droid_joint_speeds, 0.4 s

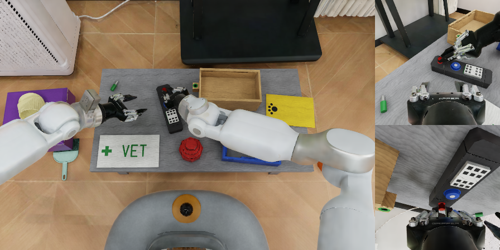R joints -4 65 -64 85 -99 17 -28, 610 78 319, 63 46 -63, -59 81 0, 14. L joints -7 -27 72 -96 -68 14 12, 544 161 349, 48 -57 -67, -77 -64 0, 59. Camera 155 -4 1198, 34 0 -94, -1 -100 0

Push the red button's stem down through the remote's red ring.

[0.00, 0.00, 0.00, -0.01, 0.01, 0.00, 0.02, 0.73, 0.00, 0.00, 0.00, 0.00, 0.00, 0.00, 0.00, 0.41]
